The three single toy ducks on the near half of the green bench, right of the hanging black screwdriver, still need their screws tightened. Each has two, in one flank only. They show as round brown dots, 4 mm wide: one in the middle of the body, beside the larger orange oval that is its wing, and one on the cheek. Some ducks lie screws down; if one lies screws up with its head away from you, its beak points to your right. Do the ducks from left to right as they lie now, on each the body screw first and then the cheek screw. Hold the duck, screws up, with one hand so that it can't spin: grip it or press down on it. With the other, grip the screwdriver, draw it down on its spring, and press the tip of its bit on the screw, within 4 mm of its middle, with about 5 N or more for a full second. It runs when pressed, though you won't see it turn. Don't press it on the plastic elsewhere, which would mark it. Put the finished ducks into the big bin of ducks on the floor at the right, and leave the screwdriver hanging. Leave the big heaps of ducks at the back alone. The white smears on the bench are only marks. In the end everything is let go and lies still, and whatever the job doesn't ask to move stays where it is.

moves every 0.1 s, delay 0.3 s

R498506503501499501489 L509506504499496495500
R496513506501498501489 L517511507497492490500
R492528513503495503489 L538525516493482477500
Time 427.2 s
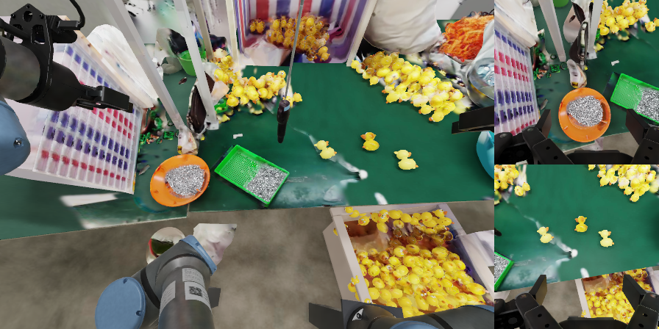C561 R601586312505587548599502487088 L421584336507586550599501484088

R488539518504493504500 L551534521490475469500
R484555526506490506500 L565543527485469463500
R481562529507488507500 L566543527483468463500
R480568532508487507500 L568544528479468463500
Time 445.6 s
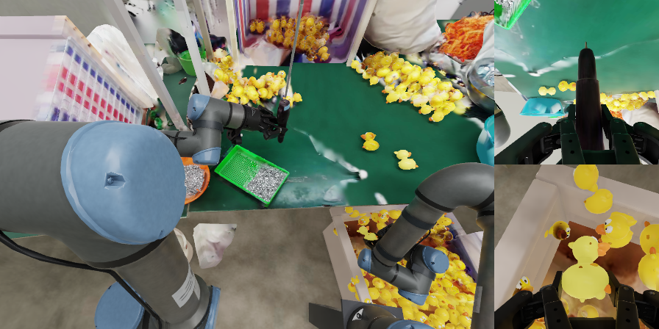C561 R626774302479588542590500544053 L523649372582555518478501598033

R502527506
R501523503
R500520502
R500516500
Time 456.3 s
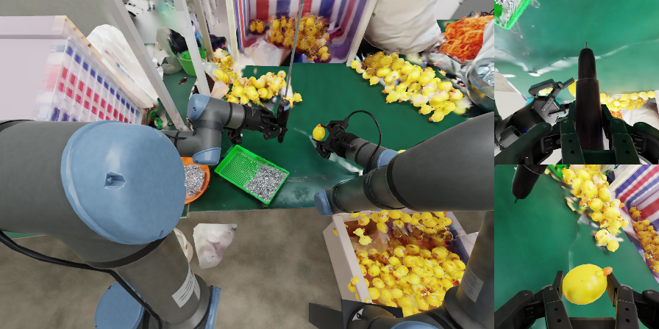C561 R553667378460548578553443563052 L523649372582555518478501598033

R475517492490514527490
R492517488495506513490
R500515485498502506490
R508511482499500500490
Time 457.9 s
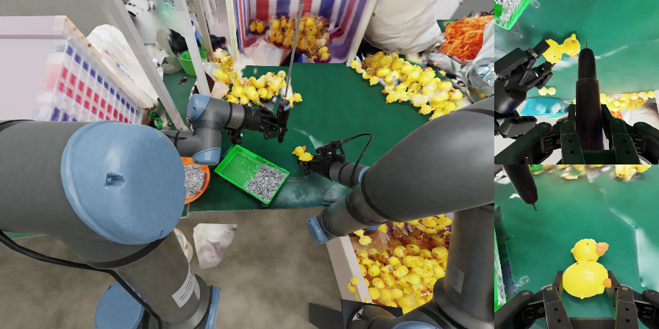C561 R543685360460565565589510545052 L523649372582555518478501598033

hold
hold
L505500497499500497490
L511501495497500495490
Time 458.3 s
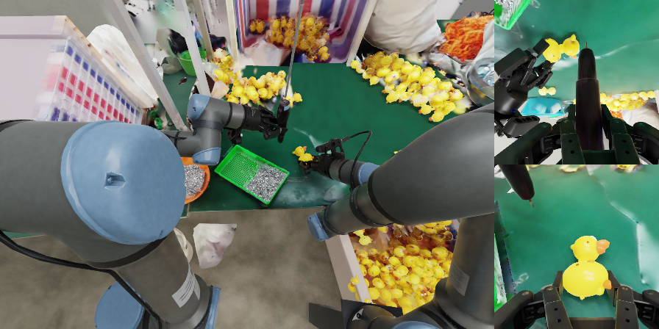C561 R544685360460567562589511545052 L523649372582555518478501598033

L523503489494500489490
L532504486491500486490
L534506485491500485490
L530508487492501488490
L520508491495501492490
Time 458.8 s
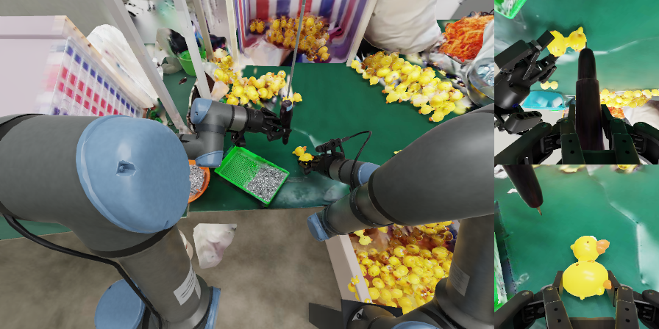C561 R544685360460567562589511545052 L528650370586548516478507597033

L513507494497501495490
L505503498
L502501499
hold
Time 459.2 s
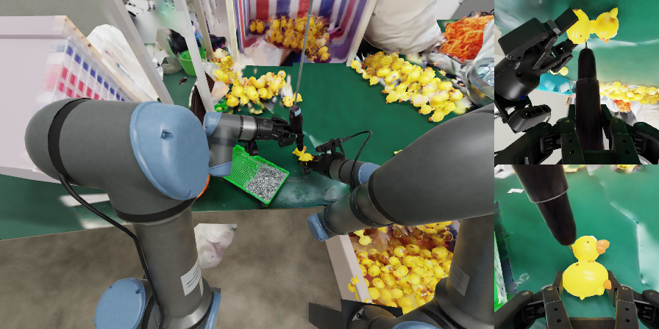C561 R544685360460567562589511545052 L537652365592537511481518596033

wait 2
L501501498
L502503497
L502505496
L503508496
L502508497
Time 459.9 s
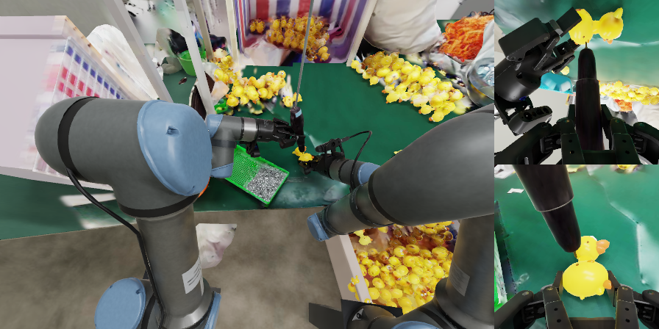C561 R544685360460567562589511545052 L538653365593536511481519596033

L502507498
L501504499
L501503499
L501503499
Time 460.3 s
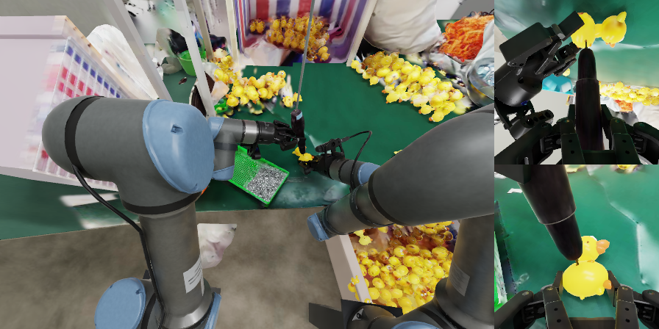C561 R544685360460567562589511545052 L539655364593536511481519596033

L501503499
L501503499
L500503499
L500503499
L500503499
L500503499
L500503499
L500503499
L500503499
L500503499
L500502499
L500502500
L500503500
L501503499
L501503499
L500498501
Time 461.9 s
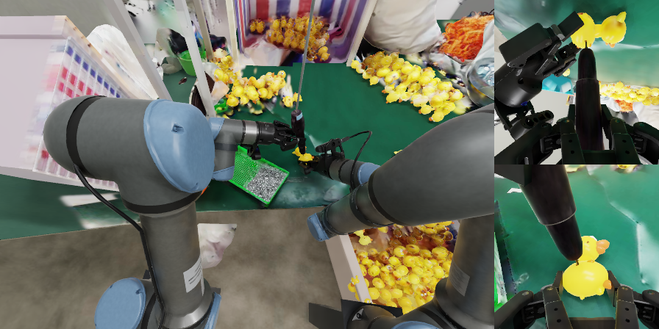C561 R544685360460567562589511545052 L539655364593536511481519596033

L499493502500500501490
L504490509503500507490
R500502500498500499490 L509489516508499513490
R500503499497500498490 L511495518509500514490
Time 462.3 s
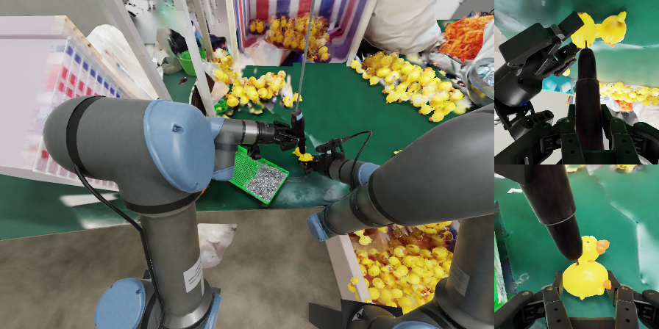C561 R544685360460567562589511545052 L539655364593536511481519596033

R500502500497500498490 L508502515507500512490
L504504508504500506490
L503501503502500503490
hold
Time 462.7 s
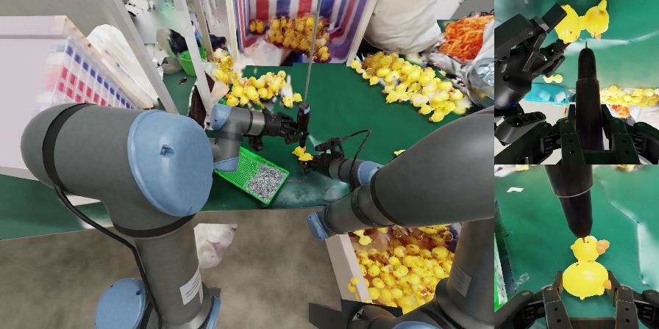C561 R543685360460568561589511545052 L541652368588546514479510597033

hold
hold
hold
L500502500
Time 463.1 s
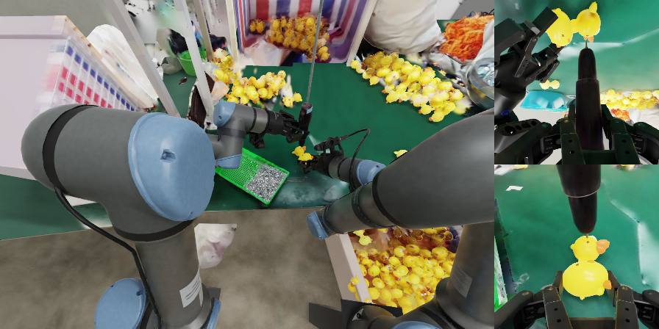C561 R543685360461569561589511545052 L542653370585550515479506598033

L500505501
L500509501
L500511500
L500509500
L500508499
L499506499
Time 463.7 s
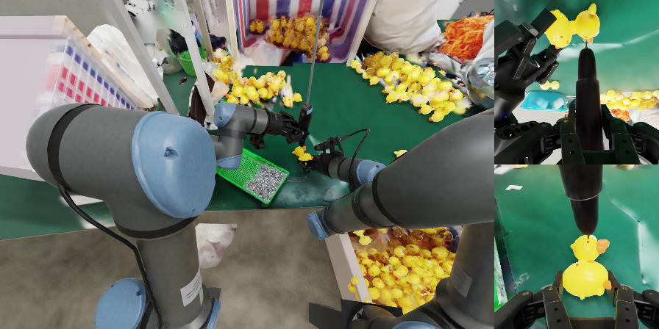C561 R543685360461570560589511545052 L542655370585550516479505598033

L499504499
L499504499
L499504499
L499504499
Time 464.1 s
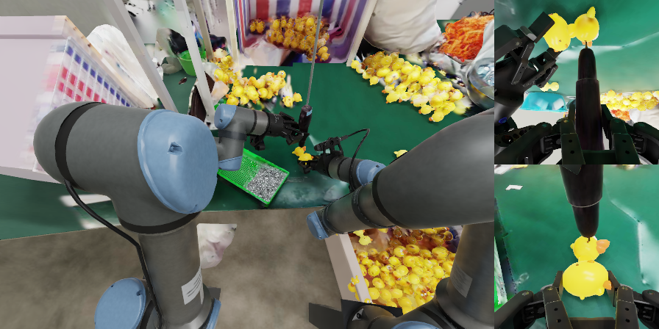C561 R543686360461570560589511545052 L543656370585550516479505598033

L499504499
L499504499
L499504499
L499504499
L499504499
L499504499
L499504499
L499504499
L499504499
L499504499
L499504499
L499500499
L499497500
R501499499 L492490500
R501497498 L486485501500500501490
R505489495 L473484502502500503490
R508481492 L465489502502500504490
R518474481499500499490 L460494502503499504490
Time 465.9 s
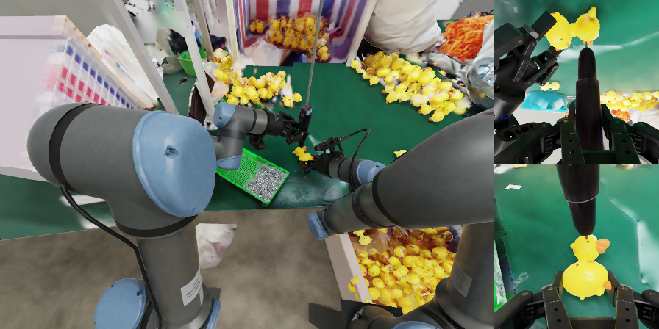C561 R544686360461570560589511544052 L541654370585550515479505598033

R525472471498499498490 L462496502502499503490
R536476456497499498490 L473498501
R542482446497499498490 L481499502
R548490436497500497490 L492500500
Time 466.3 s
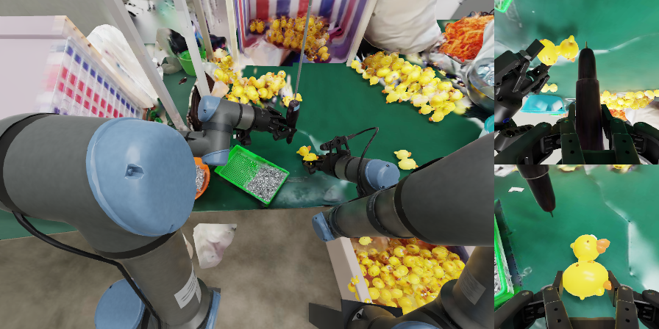C561 R548679355462571560589510544052 L529650371583553517479502598033

R550493432497500496490 L495500500
R551495430496500496490
R552495430496500496490
R551498433496500496490
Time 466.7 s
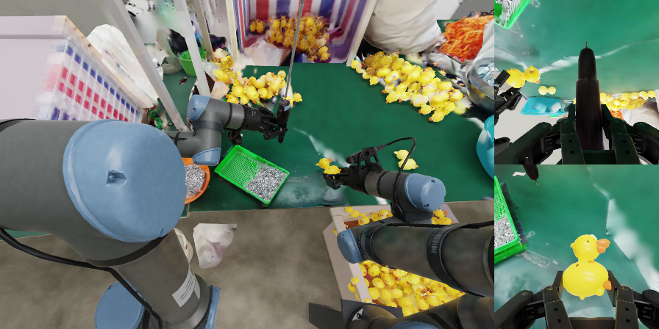C561 R564674335465575557589509544052 L523649371582554518478501598033

R551503435497500496490
R548519447496499497490
R547533458497499497490
R544555474496500497490
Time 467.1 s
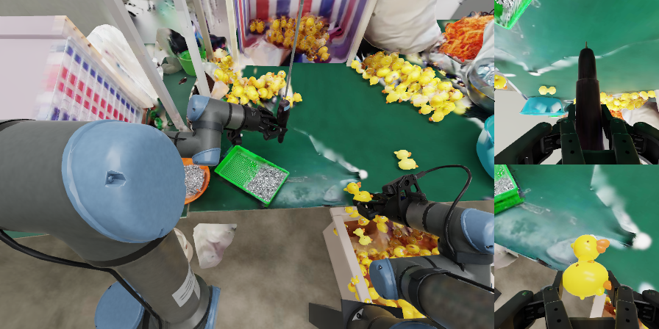C561 R583673310469579553590506544052 L523649371582554518478501598033

R543567483497500497490
R541578490496500497490
R542579492497499497490
R540580493497500497490
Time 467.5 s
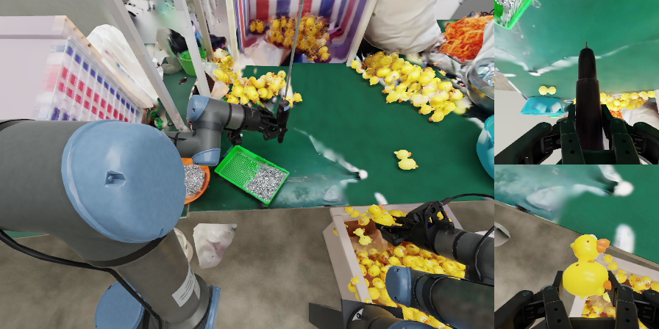C561 R600687296473583549590504544052 L523649371582554518478501598033

R539580494497500497490
R534579496497500497490
R531579498497500497490
R526579500
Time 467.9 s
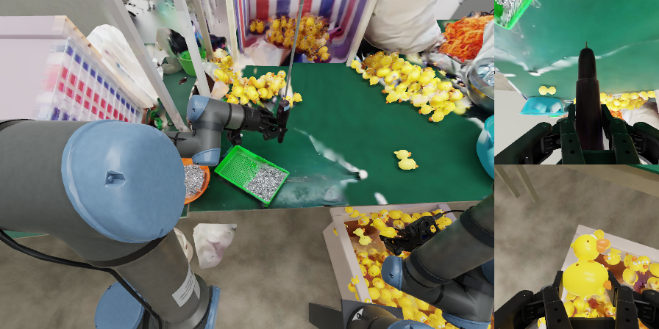C561 R614712293475586546590502544052 L523649371582554518478501598033

R523579501
R518572501500500499490
R515567501
R509552501
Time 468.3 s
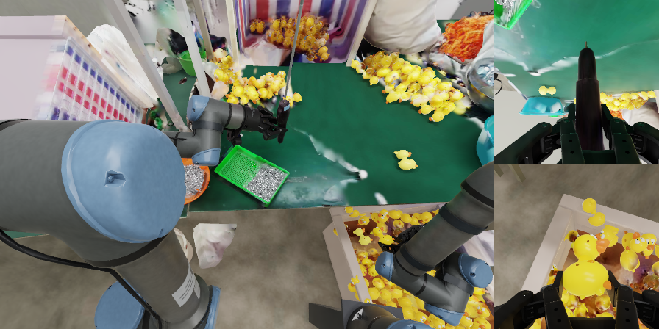C561 R626745292479588542590501543052 L523649371582554518478501598033

R506542501
R501525501
R501517501
R500506501
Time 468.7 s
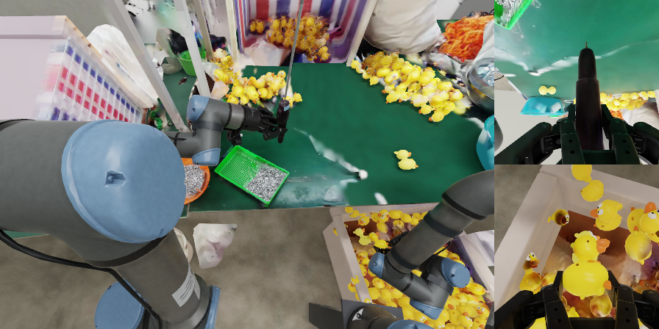C561 R631767292480588542590500543052 L523649371582554518478501598033

R500502501
hold
hold
hold
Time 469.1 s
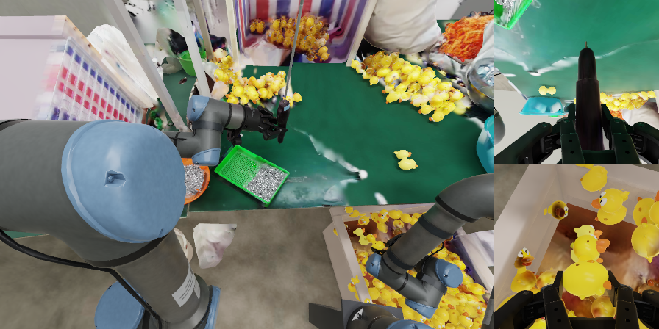C561 R632773292480588542590500543052 L523649371582554518478501598033

R500504502
R500508502
R501517503
R501522503
R500523502
R499520500
R499513499
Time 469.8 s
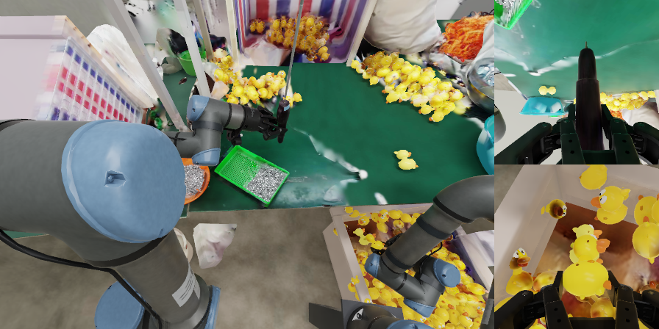C561 R632776292480588542590500543052 L523649371582554518478501598033

R499509500
R499505500
R499503500
hold
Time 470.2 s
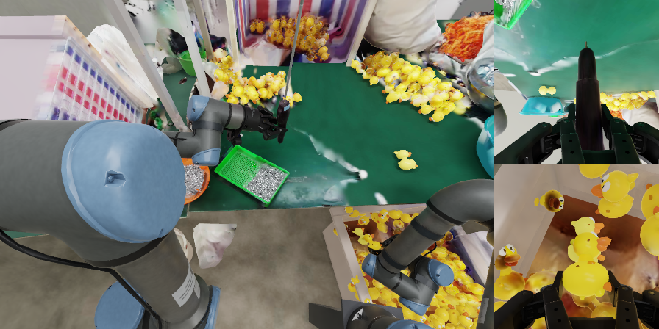C561 R632783293480588542590500543052 L523649371582554518478501598033

hold
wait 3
R499501499499499500514
R499501499499499500509
R500497499499500500509
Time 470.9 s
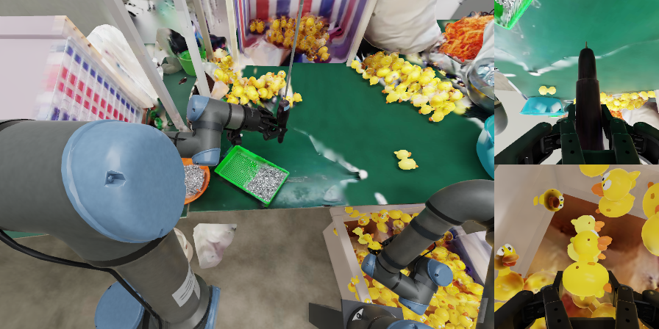C561 R632784293479588542590500543052 L523649371582554518478501598033

R501493500500500500506
R501482501
R501474501
R502454502501502500500
